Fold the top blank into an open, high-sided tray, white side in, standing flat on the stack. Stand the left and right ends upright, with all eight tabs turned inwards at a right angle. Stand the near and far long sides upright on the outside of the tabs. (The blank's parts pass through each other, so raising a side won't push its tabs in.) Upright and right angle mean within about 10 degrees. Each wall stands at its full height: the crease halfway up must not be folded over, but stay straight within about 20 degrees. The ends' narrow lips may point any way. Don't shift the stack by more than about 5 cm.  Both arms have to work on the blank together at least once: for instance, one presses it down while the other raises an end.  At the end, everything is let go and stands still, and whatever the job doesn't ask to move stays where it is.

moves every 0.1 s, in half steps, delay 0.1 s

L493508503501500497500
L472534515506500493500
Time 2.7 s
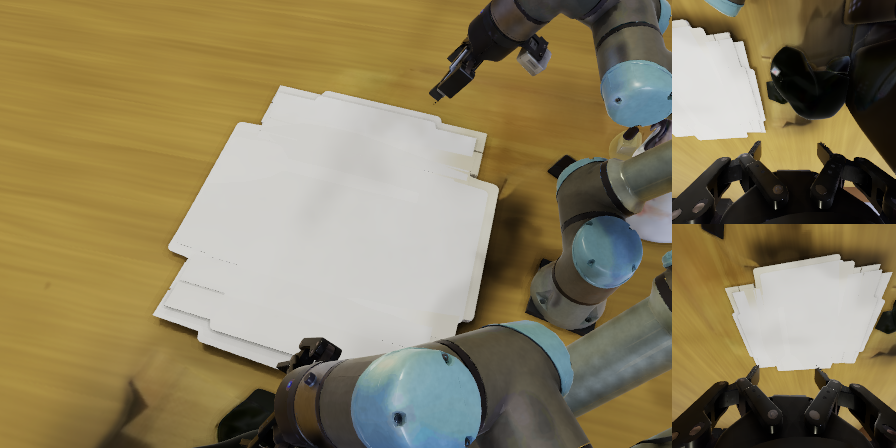C558 R545662429460589523454502411088 L479657290455587520460500409088

L444572537511502485500
L424618564516502475500
L419656596519504467500
L430692624517502461500
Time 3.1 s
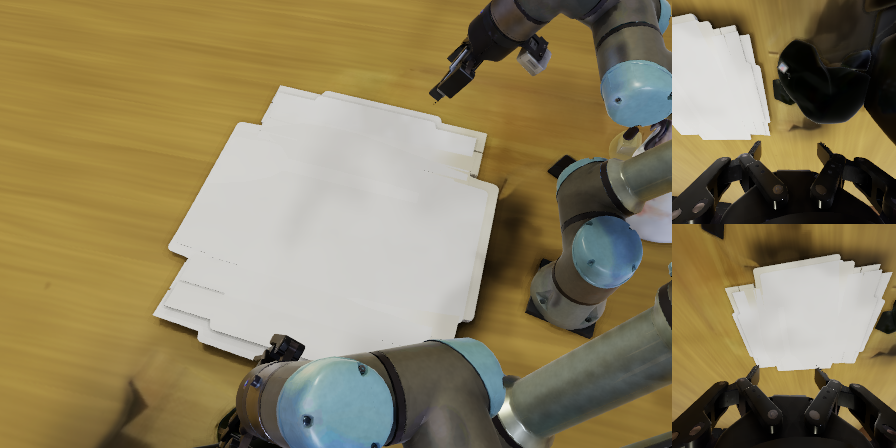C558 R545662429460589523454502411088 L469671298465590527459511409088

L455718650515502456500
L489734665508502454500
L525738664504502455500
L554722651499500460500
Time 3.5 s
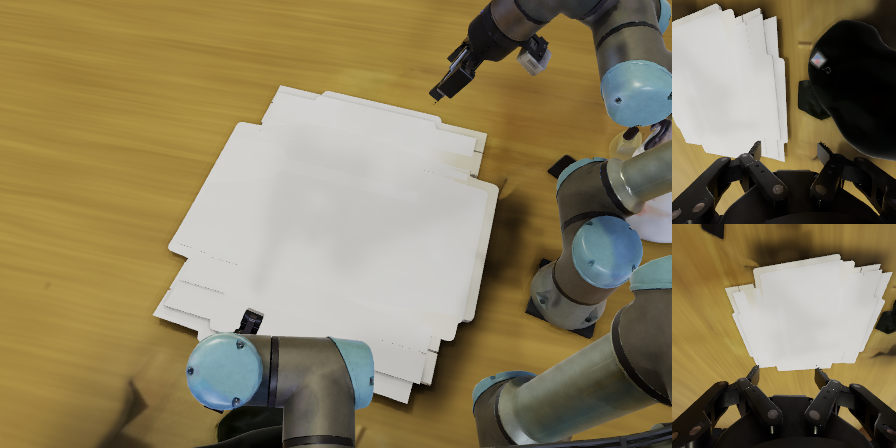C558 R545662429460589523454502411088 L462710325490593535464529411088

L571694627497500465500
L569650595496500474500
L550596558496502484500
L525544525497500493500
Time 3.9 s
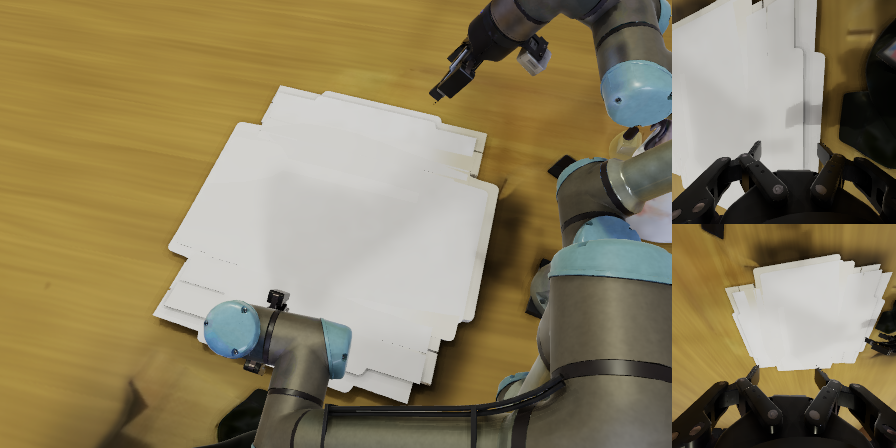C558 R545662429460589523454502411088 L473743346509594533470534411088

L507510506
hold
hold
hold
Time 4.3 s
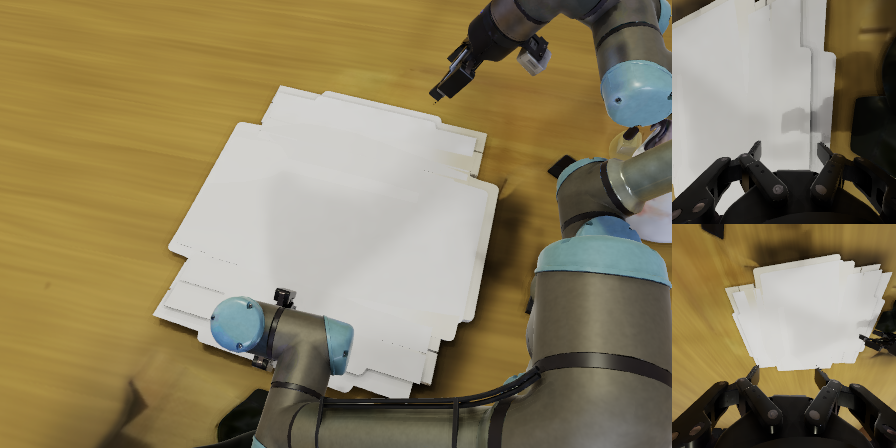C558 R545662429460589523454502411088 L475746348511594532471534411088

R496502501
R486508508498498494500
R469518520496496489500
R453530533493494481500
R442542548489492478500
R430558563486490475500
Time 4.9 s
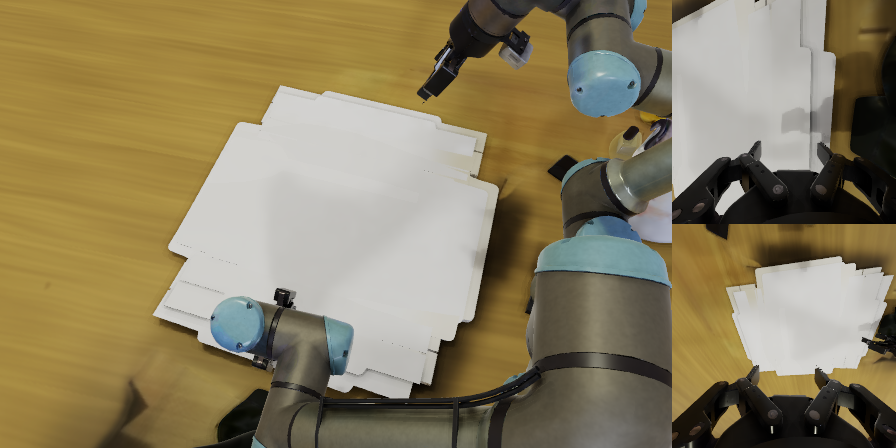C558 R541665432464591520456503410088 L475746348511594532471534411088

R425578583481488473500
R423598601477488474500
R430618617472488477500
R441640630469488480500
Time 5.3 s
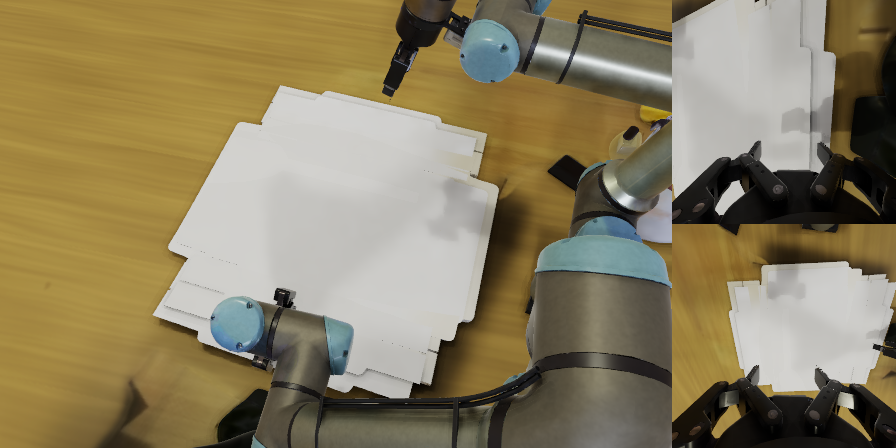C558 R526680448480598505464498407088 L475746348511594532471534411088

R454658642466490485500
R474670643466492490500
R491676643466494496500
R507678635465494498500
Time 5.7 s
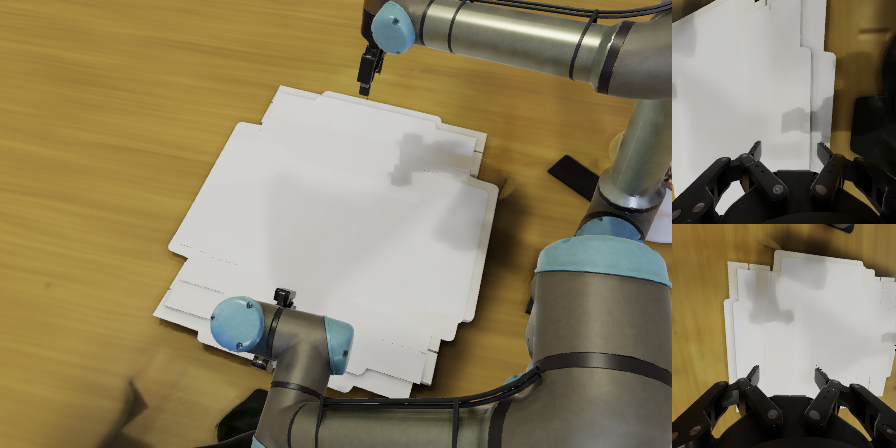C558 R518708473490598484469481407088 L475746348511594532471534411088

R520672623469496503500
R529656602472498505500
R534636581479500506500
R529602559482502505500
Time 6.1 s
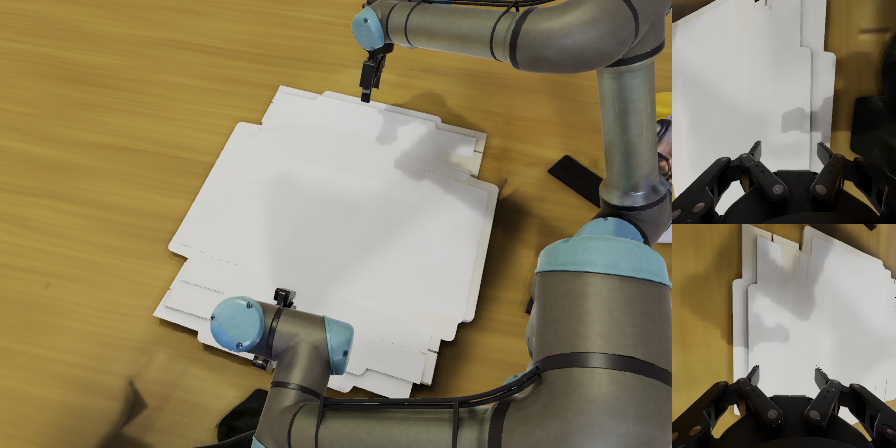C558 R522738494489593465471463411088 L475746348511594532471534411088

R521566537491502504500
R508528516
R501508504
hold
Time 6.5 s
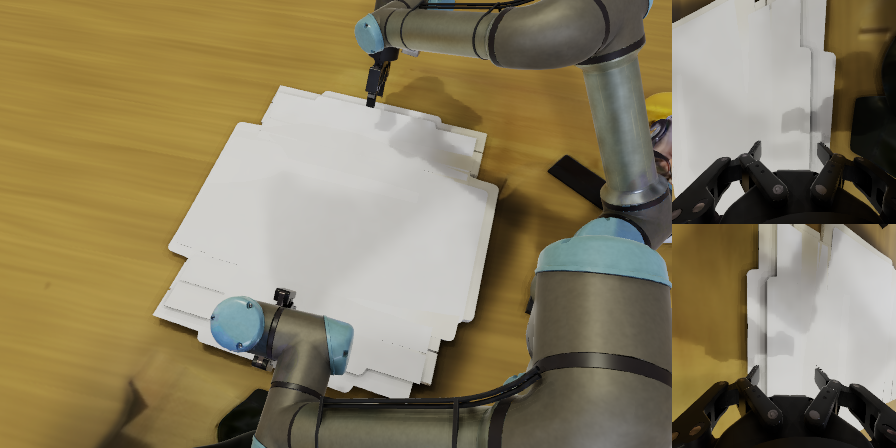C558 R525749500487591460471458414088 L475746348511594532471534411088

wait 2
R501502502 L500502500
L500504500
R501504502 L500506500
L502508499
R499502503 L504510499
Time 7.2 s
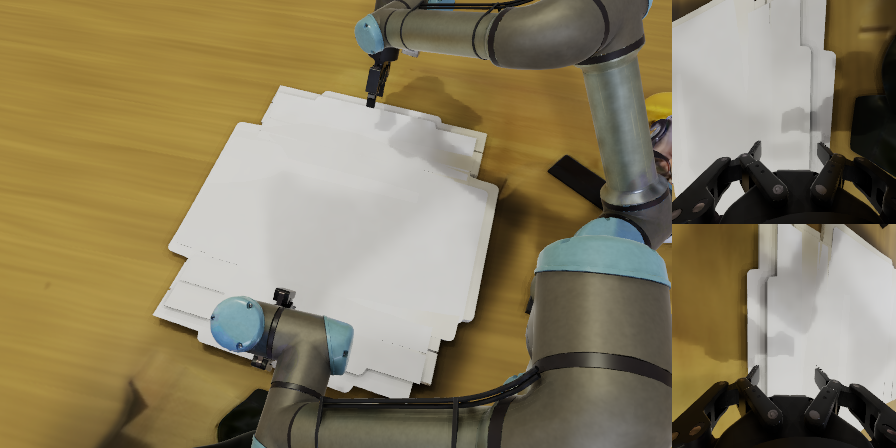C558 R525749500487591460471458414088 L475746348510594532470534411088

R501502502 L504510499
R501504502 L502510499
L502510499
L502510499
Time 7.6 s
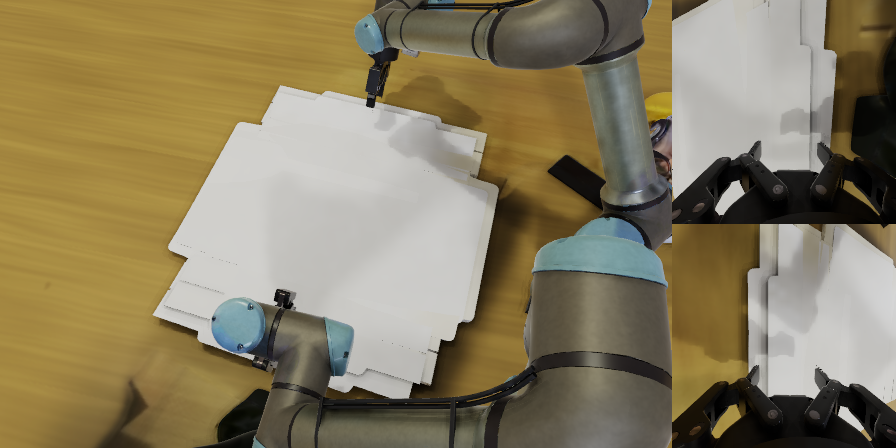C558 R525750500486591460471458414088 L475747348510594532470534411088

R500502500 L504508499
R501504502 L504508499
R501504502 L504510499
R499504503 L502510499
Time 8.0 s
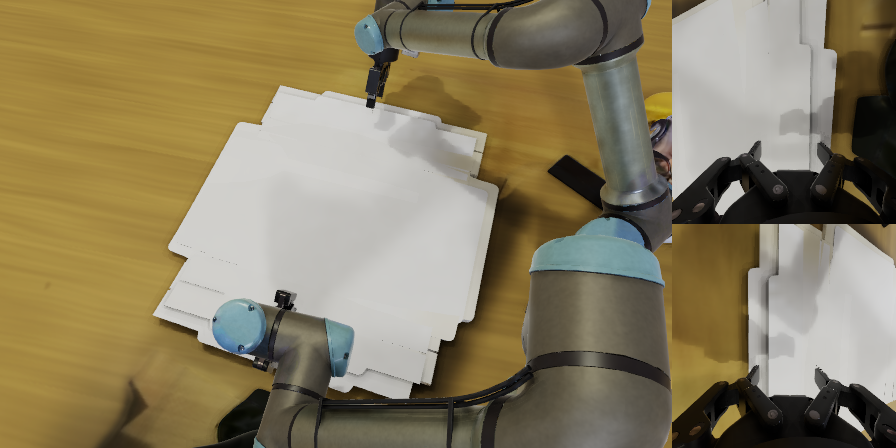C558 R525750500487591460471458414088 L475748348511594532470534411088

L502510499
L502508499
R499500503 L504510499
L504508499
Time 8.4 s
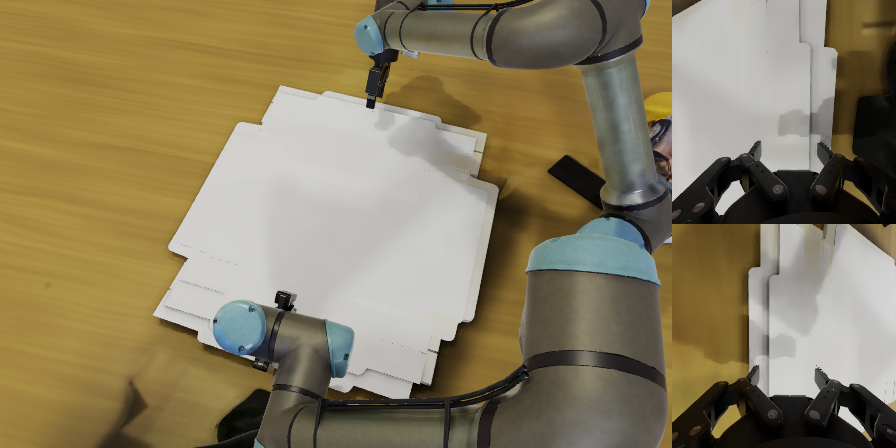C558 R525751501487591460471458414088 L475749348510594532470534411088

R499502503 L504508499
R501504502 L501508497
R501504502 L501510497
R501504502 L501510497
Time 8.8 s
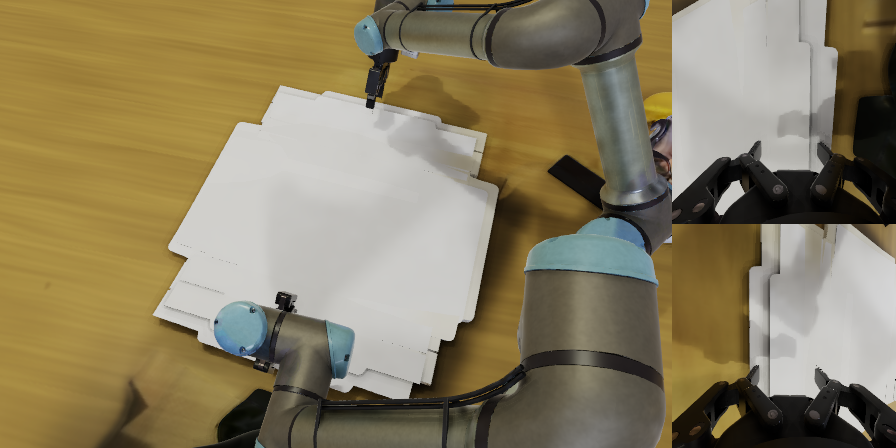C558 R525751501487591460471458414088 L475750348511594532470534411087

R501504502 L501510497
R501504502 L501508497
R499504503 L501508497
R499504503 L501508497
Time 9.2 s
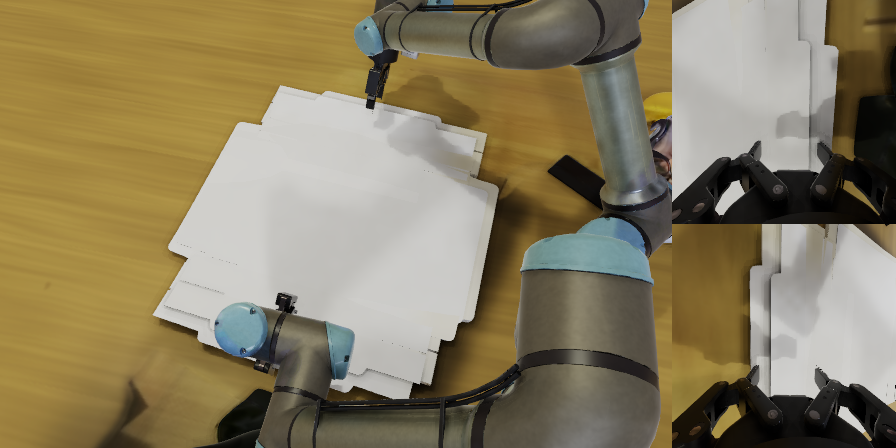C558 R525752501487591460471458414088 L475751348511594532470534411087

R500504504 L501510497
R501504502 L501508497
R501504504 L501508497
R501506502 L501506497
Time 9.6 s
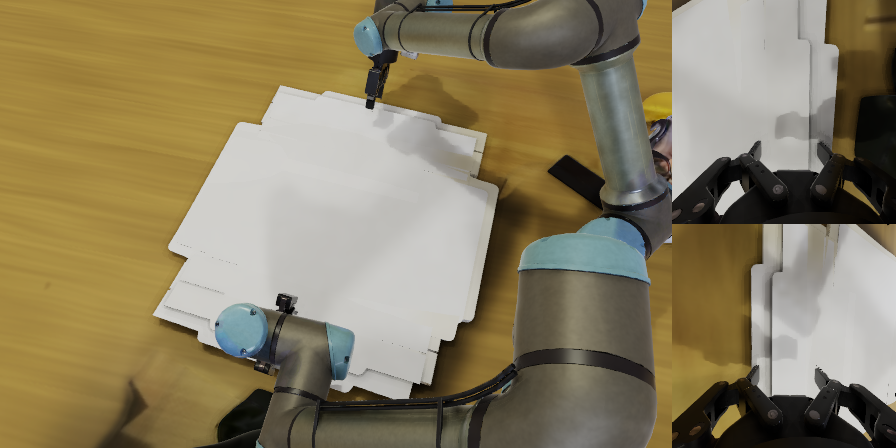C558 R525752502486591460471458414088 L475752348511594532470534411087

R501506502 L501506497
R499506503500498500500 L501506497
L501506497
L501506497
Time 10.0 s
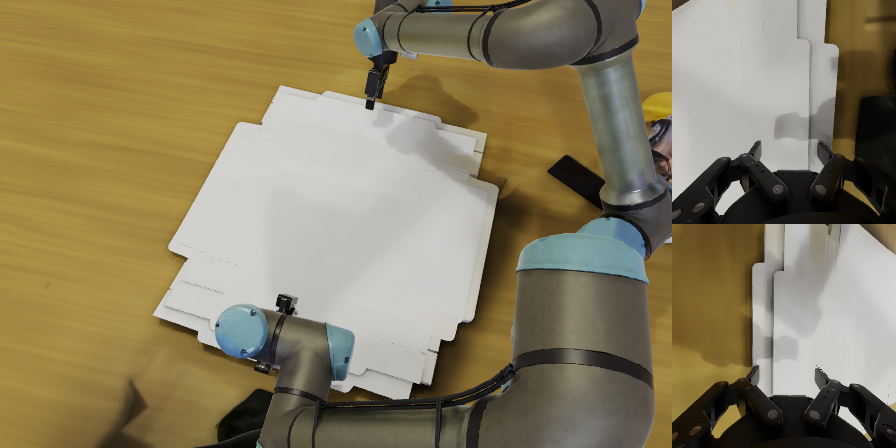C558 R525753502486591460472458414088 L475752348511594532470534411087

hold
hold
L500502500
hold
L500504500
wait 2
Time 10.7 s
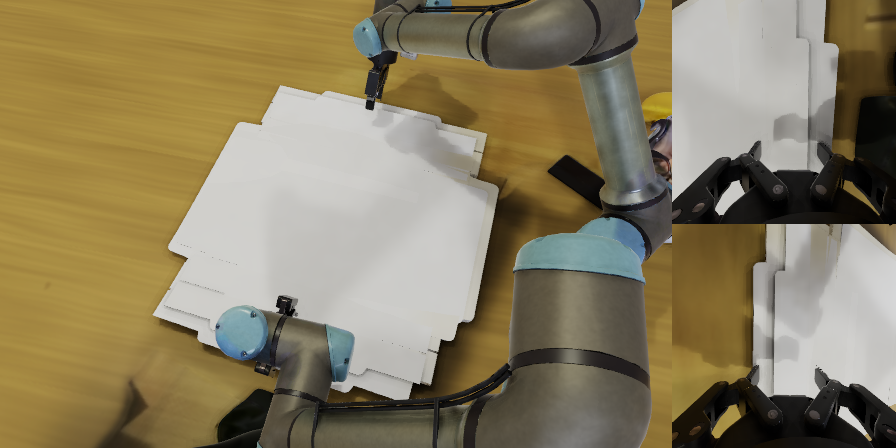C558 R525753502487591460472458414088 L475753347511594532471534411087

hold
L500502500
hold
L500504500
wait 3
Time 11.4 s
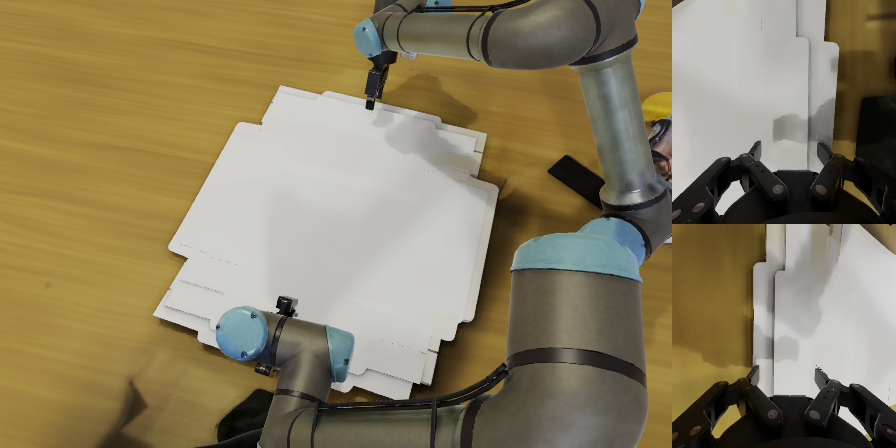C558 R525753502487591460472458414088 L475754347511594532471534411088

L500502500
hold
L500502500
L500500500
hold
L500498500
L500496500
L500494500
L500494500
L499494503
L500496504
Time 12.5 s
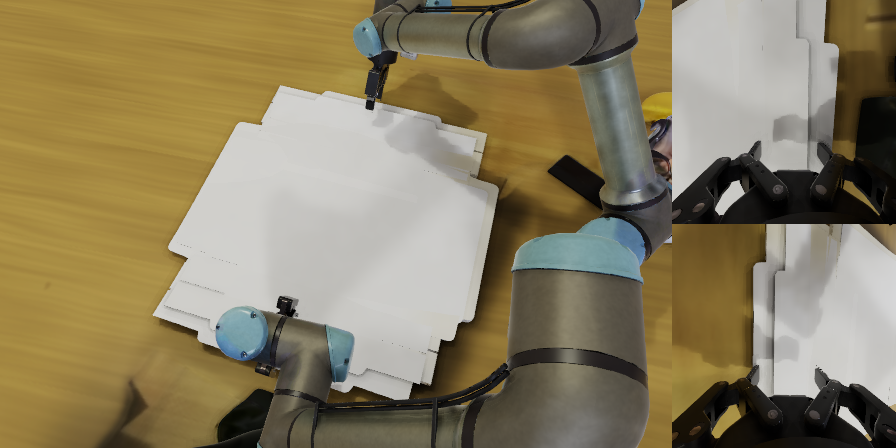C558 R525753502487591460472458414088 L476754347511594532471534411088

L502496510
L503496518
L505496524
L506498526
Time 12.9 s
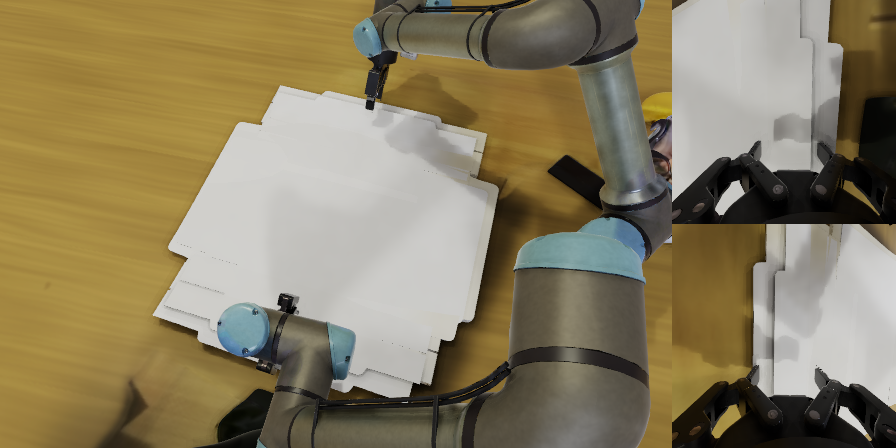C558 R525753502487591460472458414088 L476753349511594532471534411088

L506494521
L505488518
L504482516
L502478516
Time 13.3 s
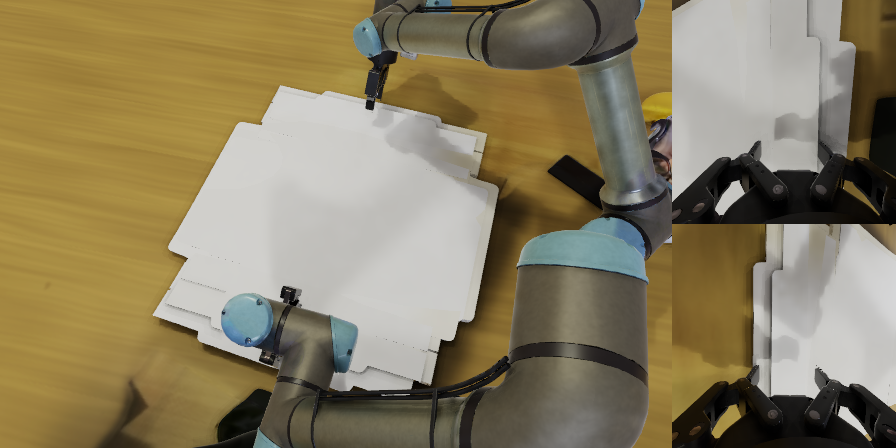C558 R525753502487591460472458414088 L477752352511594532471534411088

L501482513
L502484510
L502484510
L502484512
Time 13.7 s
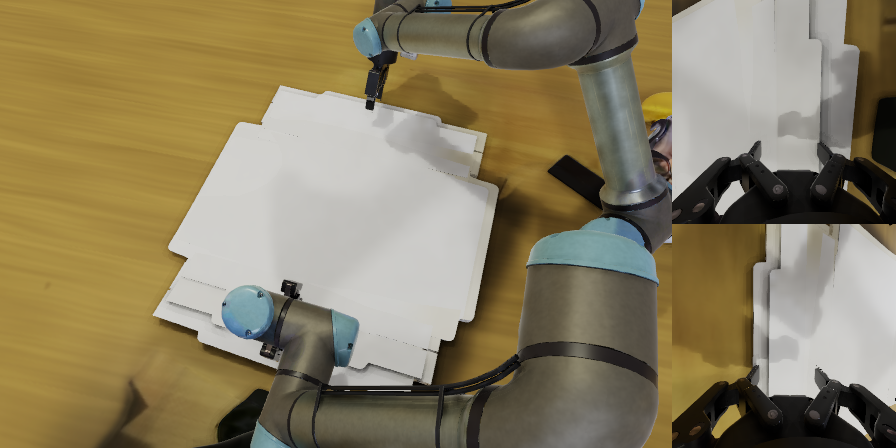C558 R525753502487591460472458414088 L478750354511594532471534411088

L502486510
L501488508
L501486508
L501486508
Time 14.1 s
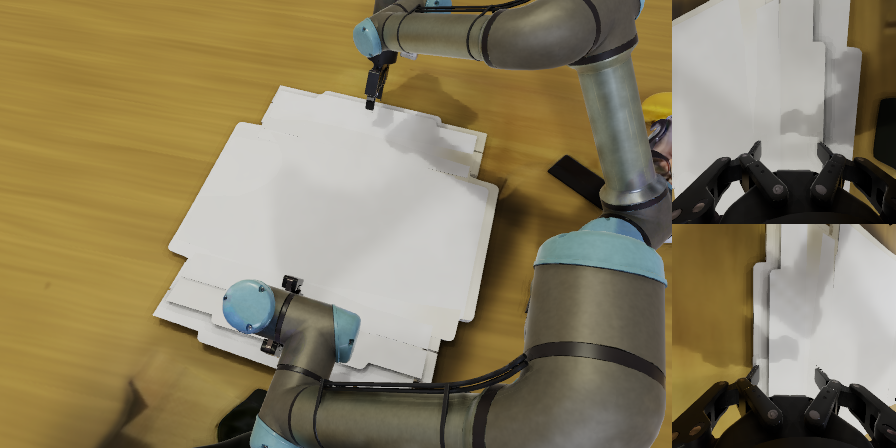C558 R525753502487591460472458414088 L478748355511594532471534411088

L501488508
L500490506
L500490506
L501490504
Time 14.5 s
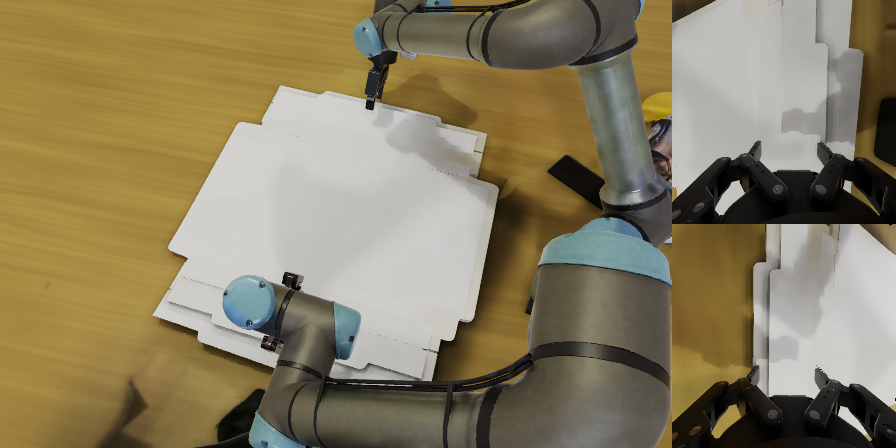C558 R525753502487591460472458414088 L478747356511594532471534411088

L500490506
L500492506
L500492506
L501492504
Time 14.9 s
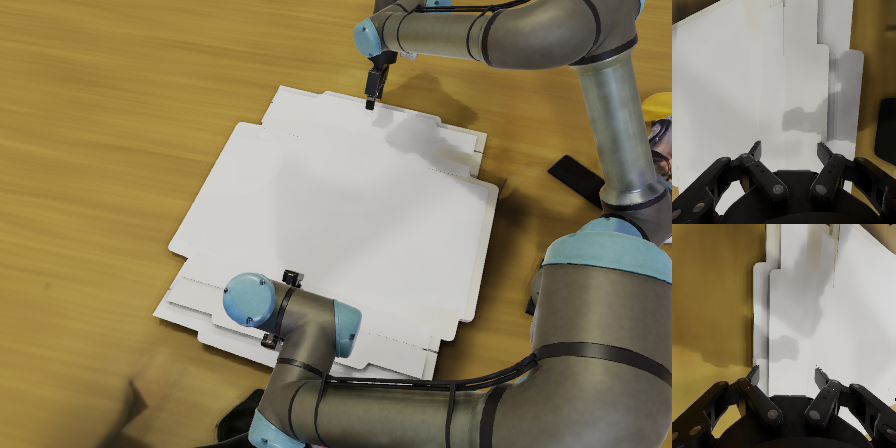C558 R525753502487591460472458414088 L478746357511594532471534411088

L500490504
L500490506
L500492506
L502492506
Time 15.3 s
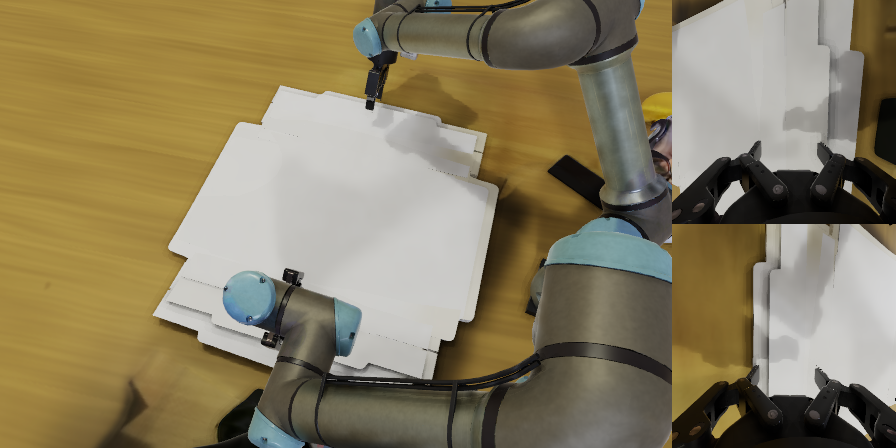C558 R525753502487591460472458414088 L479745357511594532471534411088

L500492506
L500490506
L500492504
L501494502
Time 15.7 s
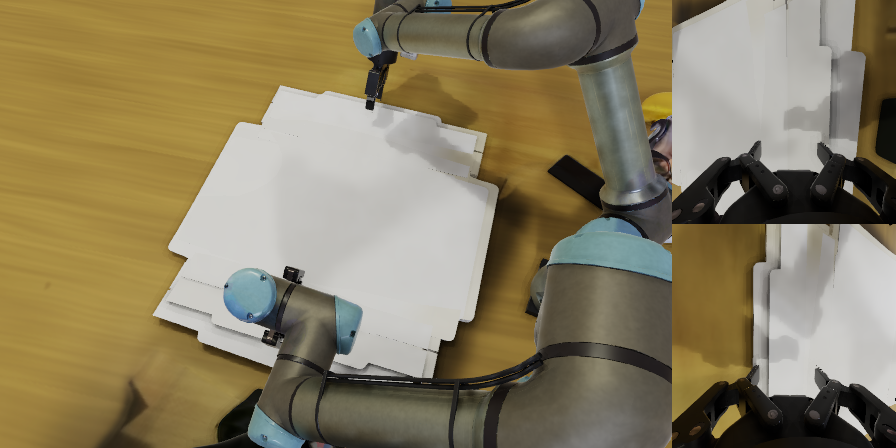C558 R525753502487591460472458414088 L479744358511594532471534411088

L499496503
L499496503
hold
hold
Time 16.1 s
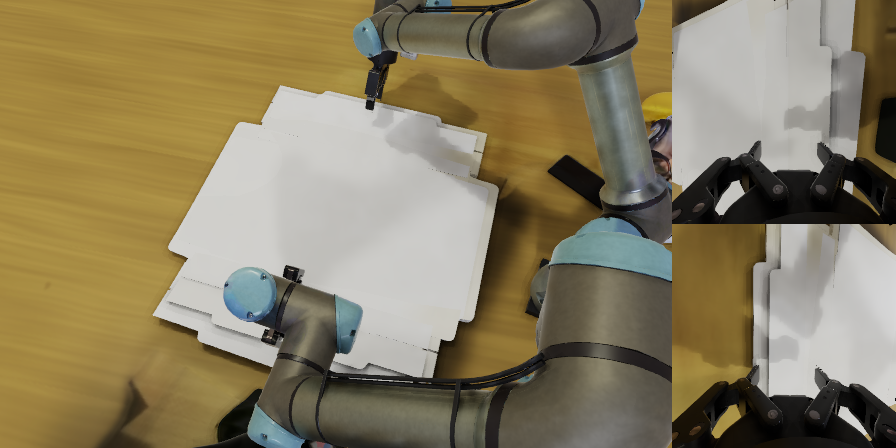C558 R525753502487591460472458414088 L479744358511594532471534411088

hold
R498506494 L504492511
R496512491 L508488521
R496512491 L506488517
R498510494 L499500496
R499510496 L494508479
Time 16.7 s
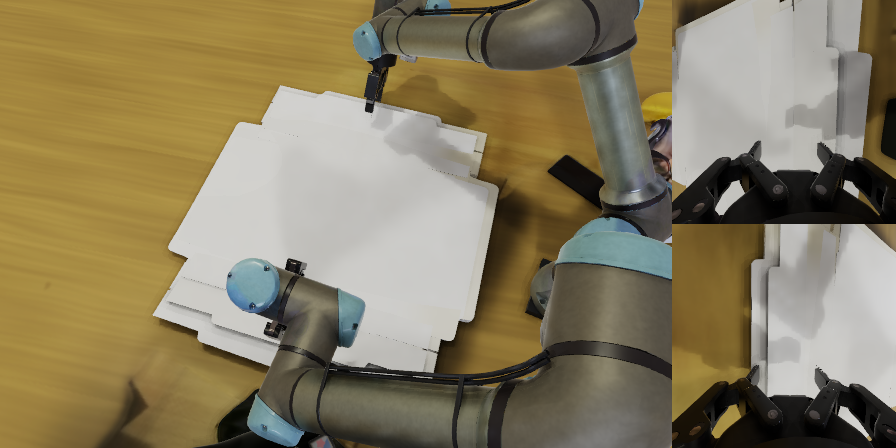C558 R524755501487591460472458414088 L480742361511594532470534411087

R499510498 L494510479
R499508498 L494510479
R499508498 L493510477
R499506498 L494510479
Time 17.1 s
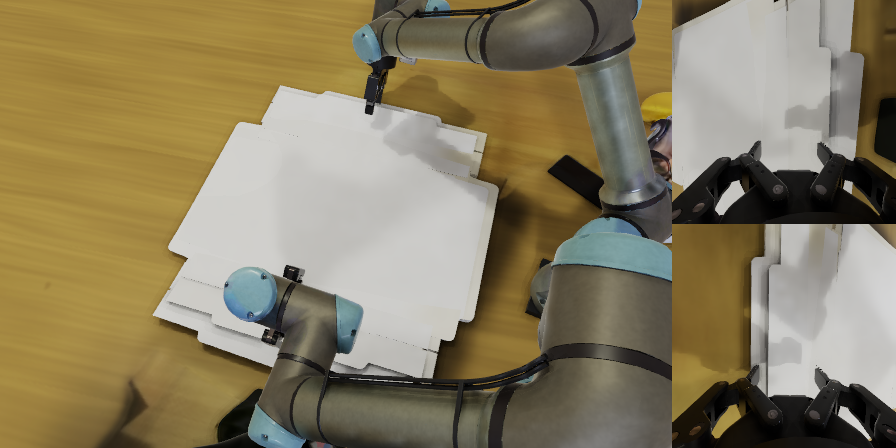C558 R524756501487591460472458414088 L479743358511594532470534411087

R499506498 L494510479
R499504496 L491512476
R499504496 L494510479
R497502493 L498506490
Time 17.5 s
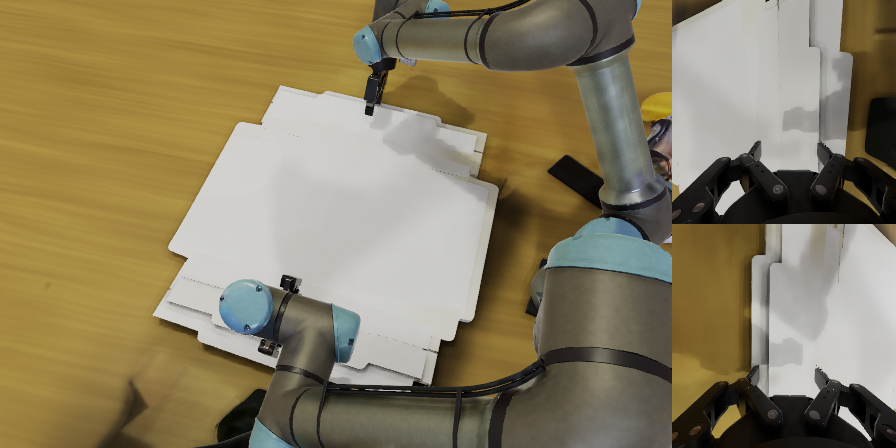C558 R524757501487591460472458414088 L477745353511594532470534411087

R496500489
R494500483
R494496483
R494490483
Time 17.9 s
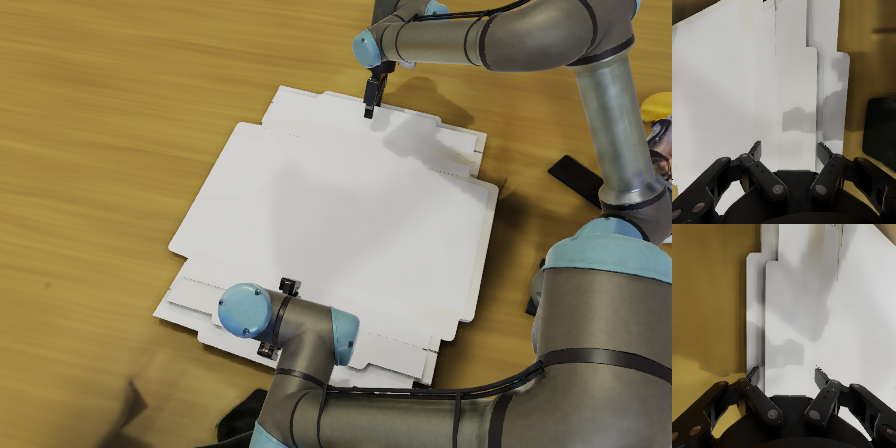C558 R524758499487591460472458414088 L477745353511594532470534411087

R494484485
R492478486
R492476486
R494474483
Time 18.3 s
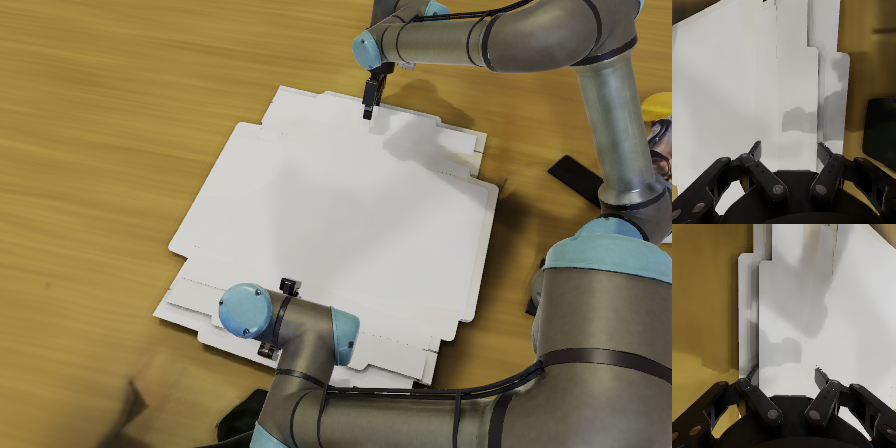C558 R523756497487591460472458414088 L477745353511594532470534411087

R494474483
R494474483
R494474483
R495472482
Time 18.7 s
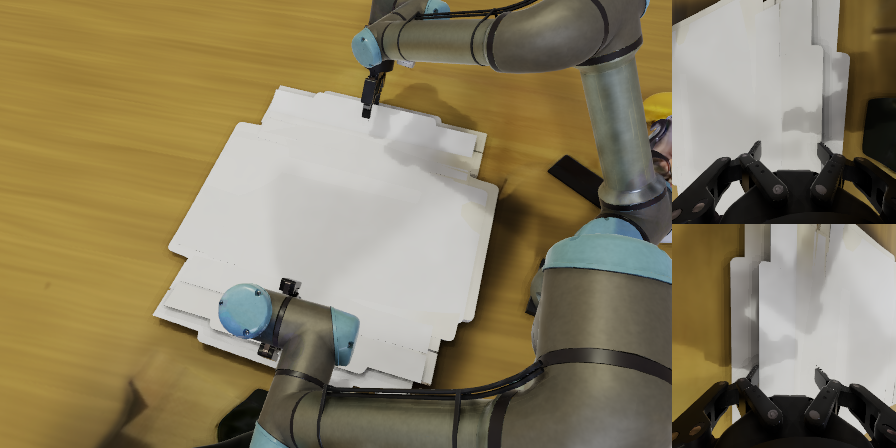C558 R522752494487591460472458414088 L477745353511594532471534411087

R494472483
R494474483
R494476485
R496478484
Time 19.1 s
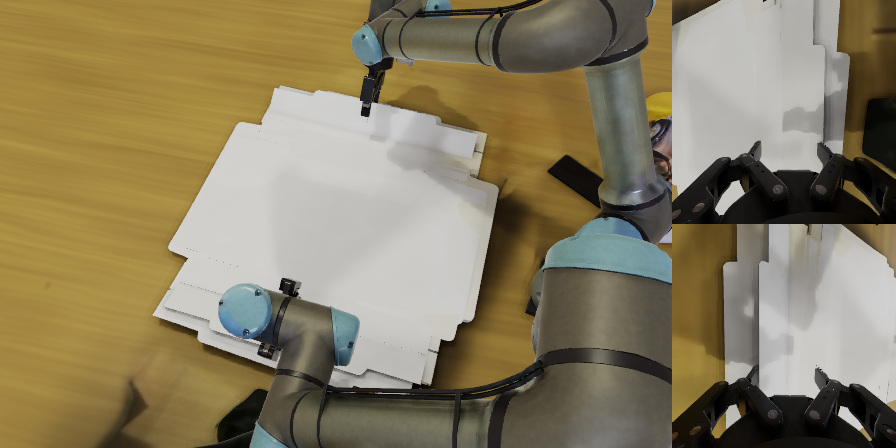C558 R521748491487591460472458414088 L477745353511594532471534411087

R494480485
R494484485
R494486485
R497488486
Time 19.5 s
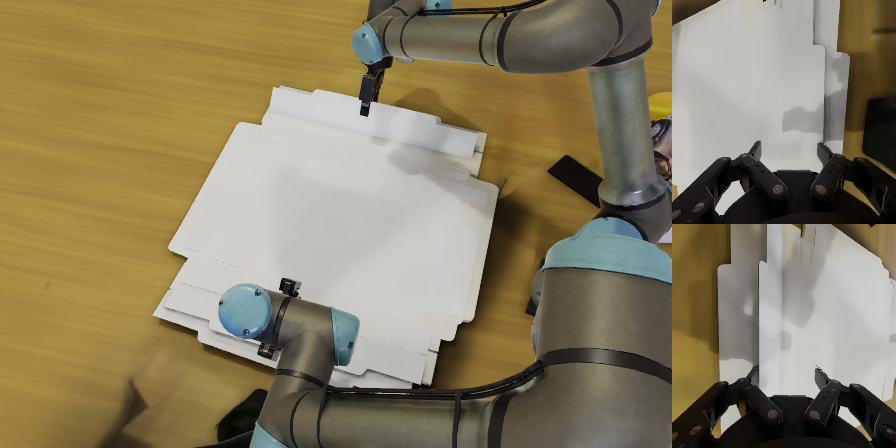C558 R521745489487591460472458414088 L477746353511594532471534411087

R496490491
R499496496500500500493 L500500500500500500493
R499502503500500500493 L500500500500500500493
R500504504500500500493 L500500500500500500493
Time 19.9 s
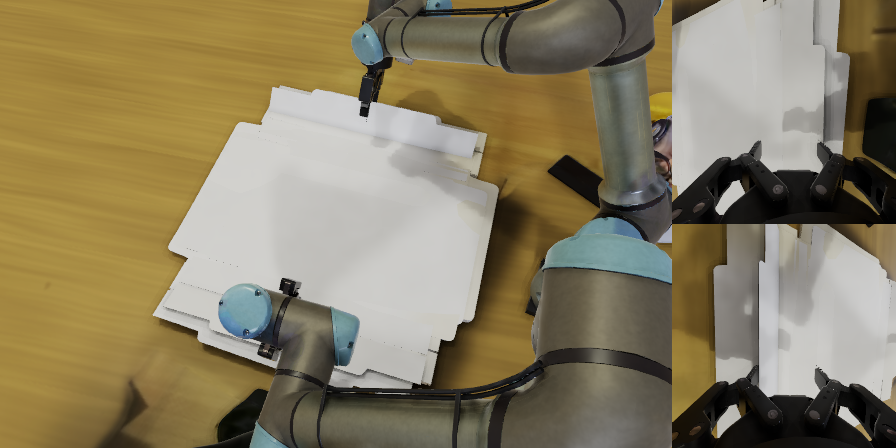C558 R520744488487591460472458414088 L477746353511594532471534411087

R500506506
R502506506
R502506506
R502506506
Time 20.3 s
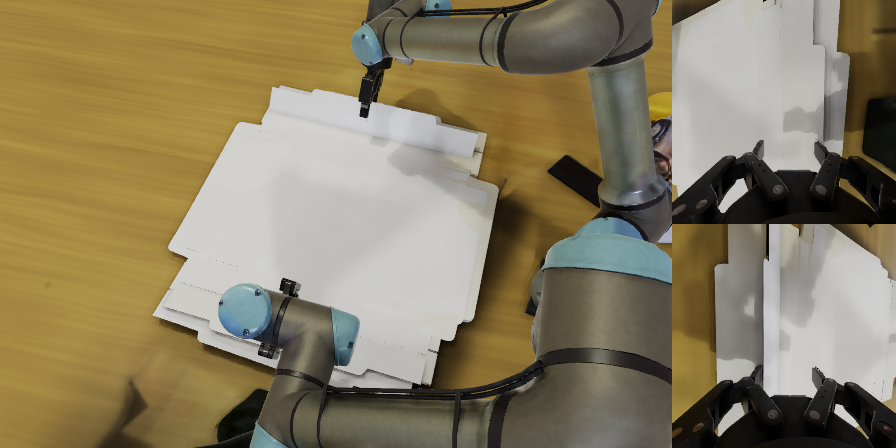C558 R520745488487591460472458414081 L477746353511594532471534411080

R502504506
R502504506500500500494 L500500500500500500494
R501504504500500500494 L500500500500500500494
R501504504500500500494 L500500500500500500495
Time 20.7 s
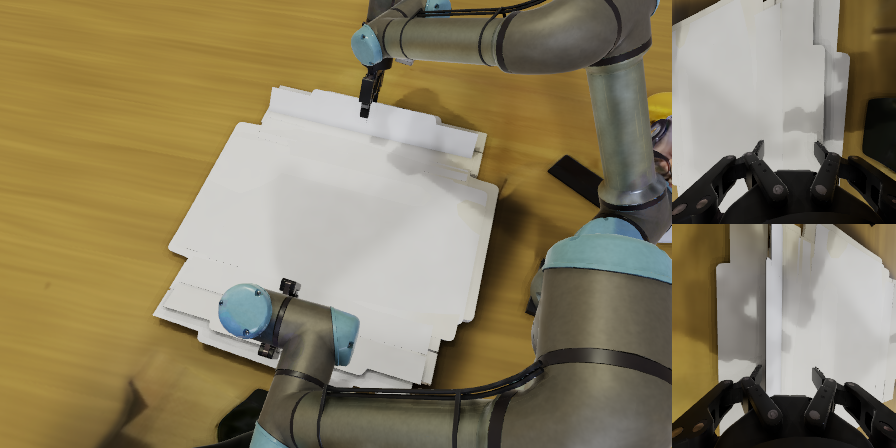C558 R521746489487591460472458414078 L477746353511594532471534411077

R501504504
R502504506
R502504506
R502504506
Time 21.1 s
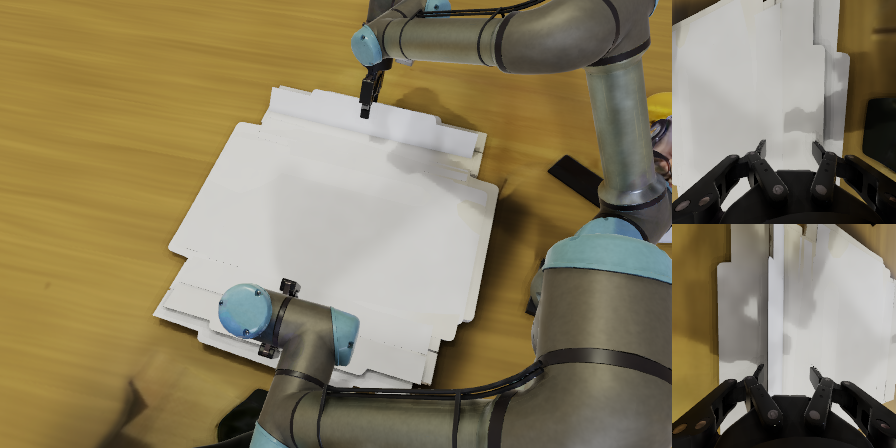C558 R521747489487591459472458414075 L477746353511594532471534411074

R502504506
R502504506
R500504504
R501504502501500502460 L500500500500500500460
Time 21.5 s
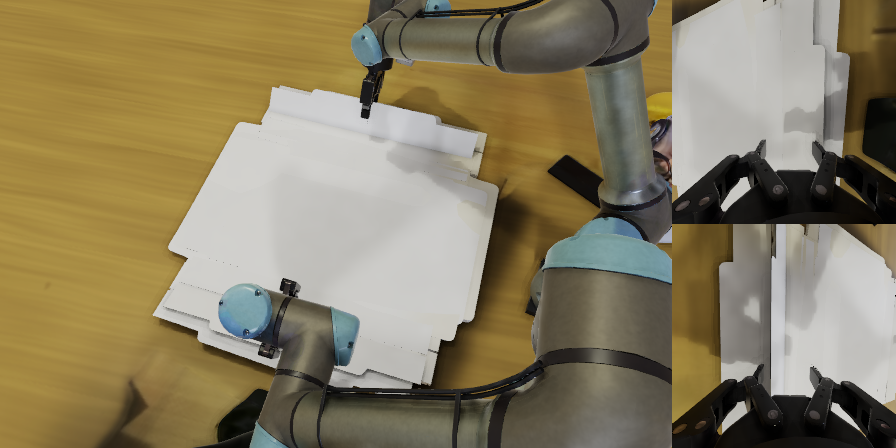C558 R521748490487591459472458414075 L477746353511594532471534411074

R501502502501500502460 L500500500500500500460
R501500502500500500460 L500500500500500500460
R501496502500500500460 L500500500500500500460
R501496502500500500460 L500500500500500500460
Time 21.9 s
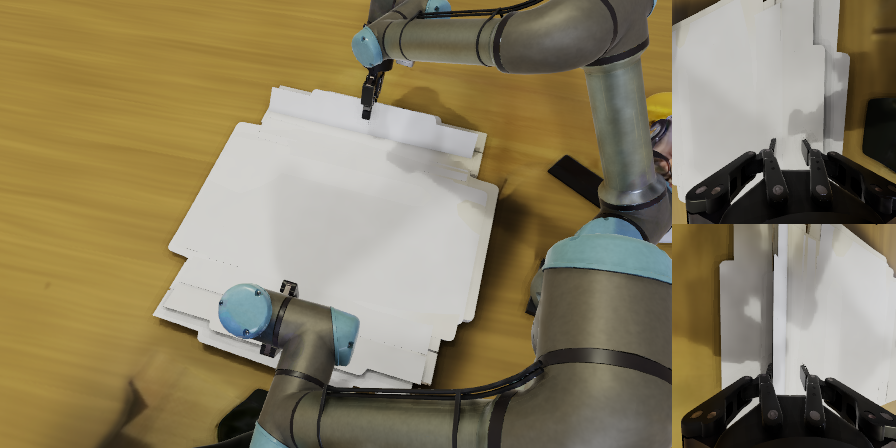C558 R521748490487591460472458414040 L477746353511594532471534411037

R502500499500500500466 L500500500500500500468
R500498500500500500479 L500500500500500500483
R500498500500500500493
hold
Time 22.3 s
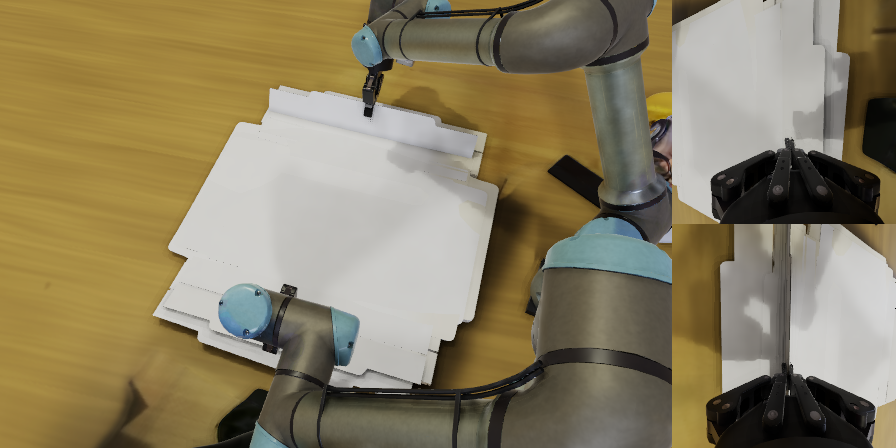C558 R521748490487591460472458414004 L477746353511594532471534411000

hold
hold
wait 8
R498500501500500500540 L499500496500500500540
R498500501500500500540 L497500493500500500540
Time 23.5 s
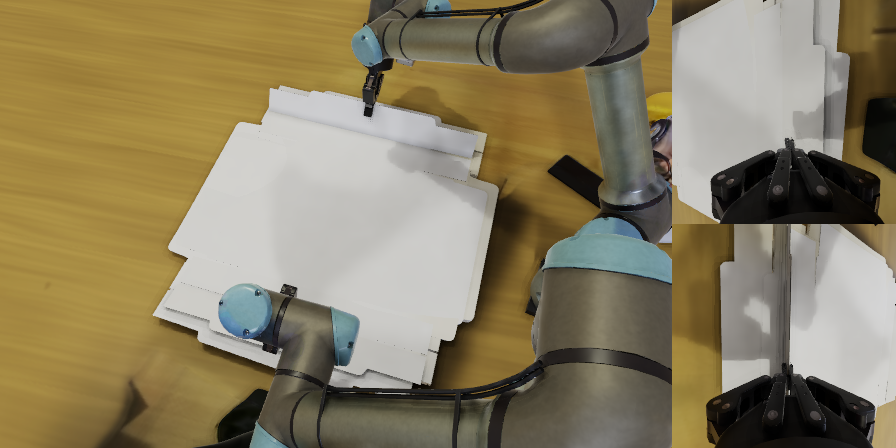C558 R521748490487591460472458414003 L477746352511594532471534411001

R500500500500500500540 L496498489500500500540
R501502497500500500534 L497496486500500500540
R501502497500500500522 L496494484501500502540
R500502500500500500510 L495496482501500502540
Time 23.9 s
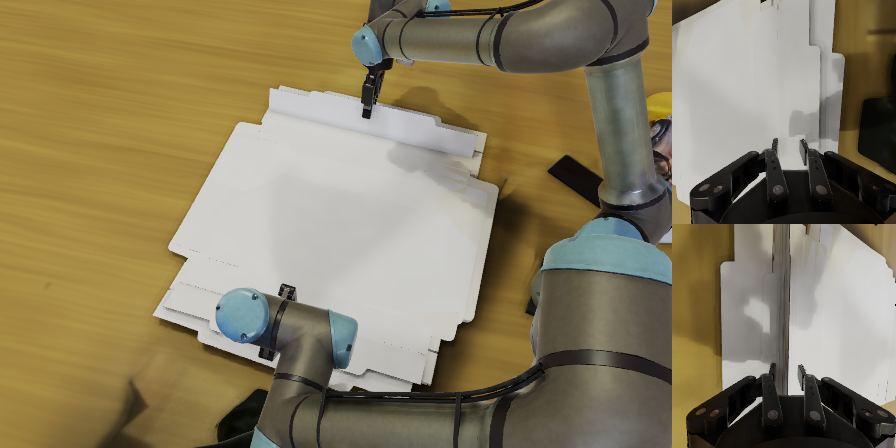C558 R521748490487591460472458414043 L477745350511594532471534411043

L496496484501500502539
L495496487500500500527
L499498492500500500515
L498502494
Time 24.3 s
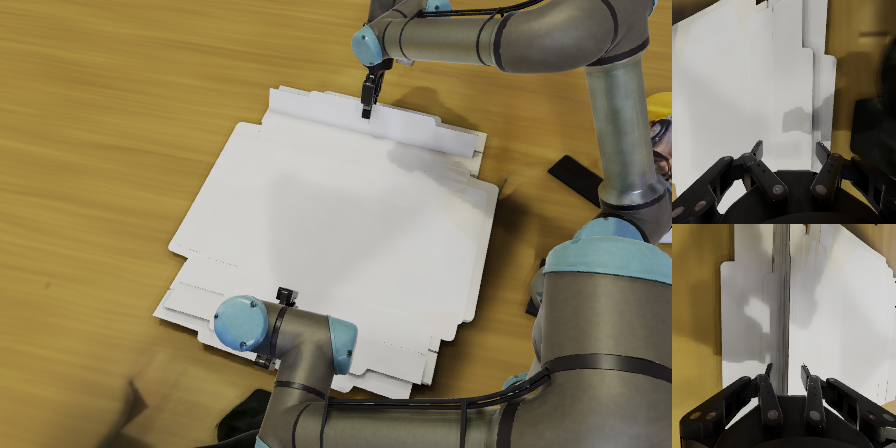C558 R521748490487591460472458414048 L476745348510594532471534411084

L497514497
L499524498
L500522500
L501520502
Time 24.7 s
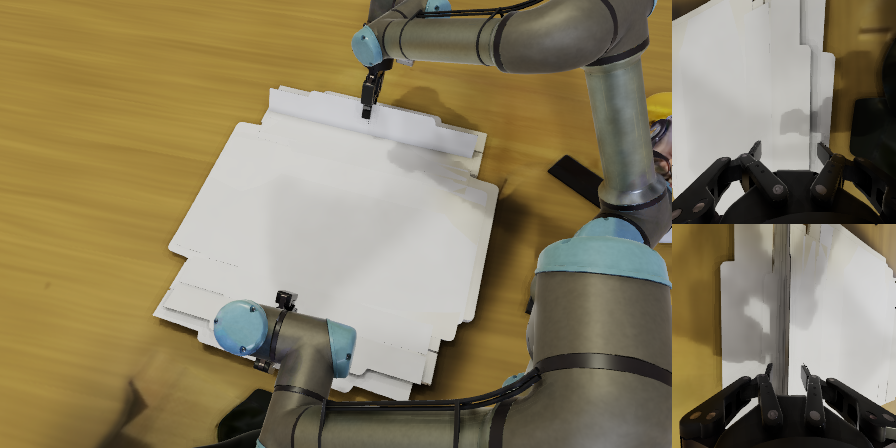C558 R521748490487591460472458414048 L476747347510594532471534411087

L501520502
L501522502
L503518501
L501512502
